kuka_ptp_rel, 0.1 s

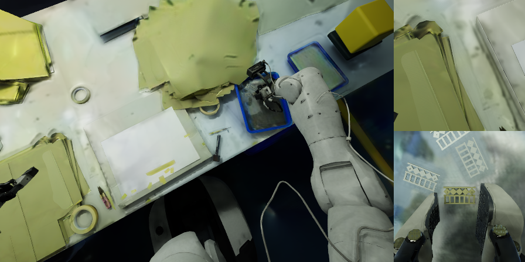R joints -60 -43 76 -53 -49 -27 53, 454 -533 30, 37 7 -93, 19 -98 0, 32. L joints 89 -76 -112 -118 58 -25 -65, 450 343 250, 77 -22 -60, -27 -96 0, 120. Camera 275 -160 713, 17 -7 -98, -38 -93 0

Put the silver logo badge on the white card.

R: PTP_REL {A1 0.11, A2 -0.09, A3 -0.06, A4 0.21, A5 -0.17, A6 -0.03, A7 -0.24}
R: GRIP(31.7)
